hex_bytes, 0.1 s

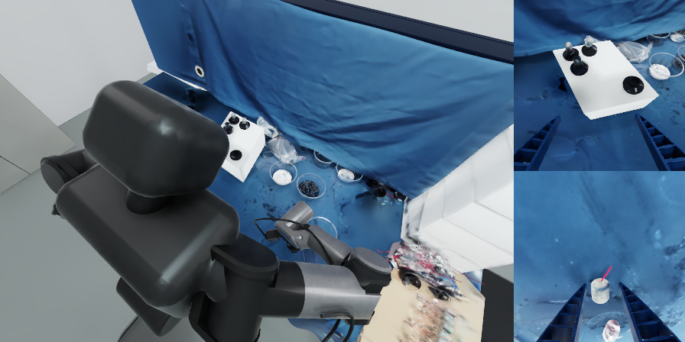R 164 927 247, 14 99 2, -6 -1 100, 44. L -265 690 621, 62 58 53, 65 0 -76, 101. Camera 945, 0 83 55, 100 0 0

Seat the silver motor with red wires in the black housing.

800801807800800800911800800800800800800000
